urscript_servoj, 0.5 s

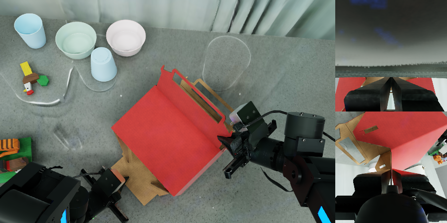R joints -4 91 57 -21 -38 -30, 387 -176 208, 48 58 -66, -66 73 17, 3. L joints -22 140 30 81 23 13, 336 44 12, 59 -66 -46, 74 67 -1, 0. Camera 168 6 853, 40 -9 -91, -2 -100 8
servoj([-0.0785, 1.5857, 1.0009, -0.3610, -0.6692, -0.5218]) # right
rq_move(247) # right
servoj([-0.3853, 2.4431, 0.5289, 1.4180, 0.3970, 0.2210]) # left
rq_move(255) # left

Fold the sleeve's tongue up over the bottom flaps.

servoj([-0.1126, 1.6330, 1.0089, -0.3430, -0.6960, -0.5552]) # right
rq_move(255) # right
servoj([-0.4129, 2.2608, 0.4339, 1.3343, 0.3694, 0.2093]) # left
rq_move(143) # left
